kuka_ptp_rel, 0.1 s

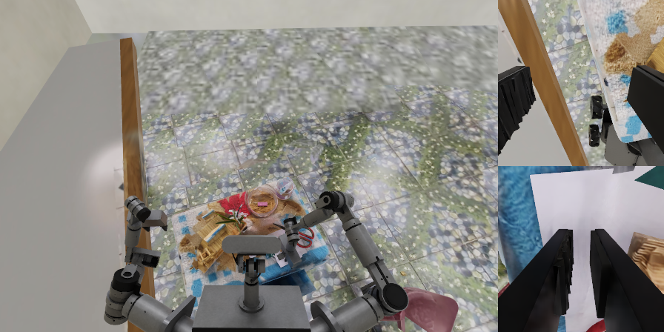R joints 49 84 -55 -84 98 38 -15, 282 -171 21, 0 0 -100, 91 42 0, 13. L joints 1 61 -89 -112 -38 147 -42, 362 449 215, 4 -1 -100, 3 -100 1, 72. Camera -89 -5 1411, 56 2 -83, 1 -100 -1

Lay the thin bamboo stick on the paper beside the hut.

R: PTP_REL {A1 0.62, A2 -0.33, A3 0.22, A4 -0.24, A5 0.55, A6 0.32, A7 -0.56}
R: GRIP(12.7)
